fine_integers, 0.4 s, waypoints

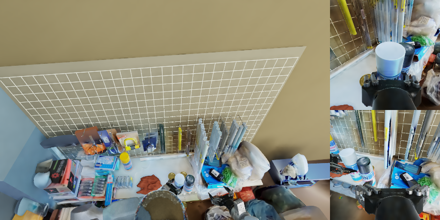R 306 -323 198, 79 23 -56, 29 -96 1, 104. L 395 -114 127, 57 -58 -58, -74 -66 -7, 64. Camera -55 -17 1283, 70 -3 -71, -8 -100 -3
30604,-32264,19836,-26427,-3933,-14015,10360,39484,-11360,12747,23007,-10812,12288,6446

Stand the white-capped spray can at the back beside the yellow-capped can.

30604,-32264,19836,-26427,-3933,-14015,10360,41288,-7485,18499,23670,-9606,12930,2346
